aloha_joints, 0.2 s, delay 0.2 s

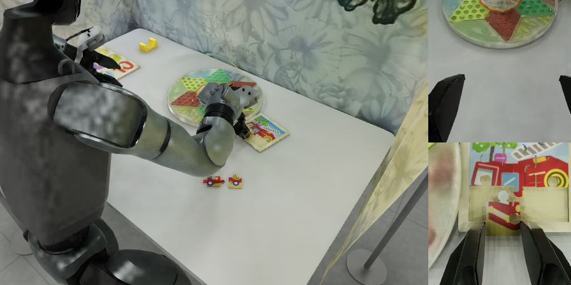R joints -55 -21 24 20 85 47 -62, 363 -111 17, 52 -12 -85, -21 -98 1, 28. L joints -3 39 34 -51 -17 75 -57, 234 187 127, 65 -48 -58, -59 -81 1, 81. Camera -156 -451 579, 55 46 -70, 64 -77 0
[-0.048, 0.686, 0.594, -0.894, -0.299, 1.310, -0.990, 0.99, -0.963, -0.359, 0.414, 0.345, 1.477, 0.816, -1.078, 0.34]

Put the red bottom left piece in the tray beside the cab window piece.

[-0.048, 0.686, 0.594, -0.894, -0.299, 1.310, -0.990, 1.00, -1.016, -0.334, 0.424, 0.422, 1.441, 0.782, -1.048, 0.29]
